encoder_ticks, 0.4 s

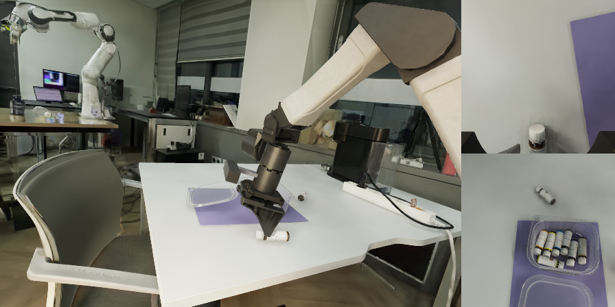R joints 20 123 80 -40 -10 -60, 373 124 35, 5 20 -98, 99 -17 2, 44. Camera -80 371 307, 94 -28 -20, -26 -96 12
2271,3453,2962,1595,1935,1363,44

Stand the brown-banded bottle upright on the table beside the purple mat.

2334,3580,3103,1458,2116,1430,44
